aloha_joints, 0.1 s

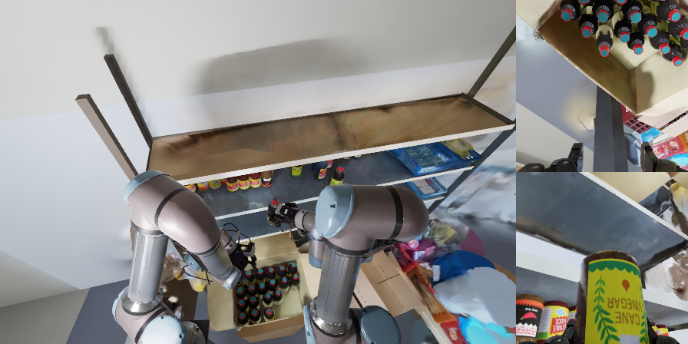R joints 85 -68 146 -213 -51 -32, 481 -47 103, 60 58 -55, -70 72 1, 60. L joints 52 -58 144 -176 -130 90, 255 63 -63, -39 -51 -76, 79 -61 0, 56. Camera -92 26 992, 68 -1 -73, -4 -100 -2
[0.914, -1.011, 2.517, -3.079, -2.262, 1.578, 0.64, 1.481, -1.179, 2.552, -3.711, -0.883, -0.560, 0.68]

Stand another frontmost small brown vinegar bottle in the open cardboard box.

[1.011, -1.427, 2.488, -2.596, -2.261, 1.638, 0.65, 1.539, -1.227, 2.621, -3.671, -0.810, -0.668, 0.23]
